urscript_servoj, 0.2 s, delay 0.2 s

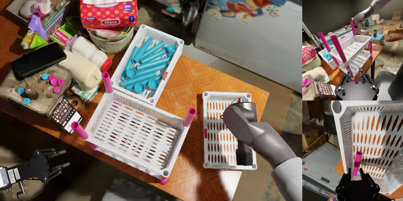R joints 78 20 -108 -64 -63 -48 44, 559 -148 50, 36 -15 -92, -35 90 -28, 28. L joints -34 121 118 -126 -13 -60 18, 174 281 228, 71 -65 -25, -70 -69 -18, 28. Camera 172 17 1018, 30 14 -94, 43 -90 0
servoj([1.3650, 0.3422, -1.8894, -1.1098, -1.0989, -0.8390, 0.7610]) # right
rq_move(152) # right
servoj([-0.5982, 2.1072, 2.0625, -2.1949, -0.2354, -1.0424, 0.3115]) # left
rq_move(155) # left

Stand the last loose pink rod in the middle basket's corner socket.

servoj([1.3093, 0.2820, -1.8729, -0.9500, -1.0893, -0.8192, 0.6732]) # right
rq_move(150) # right
rq_move(156) # left
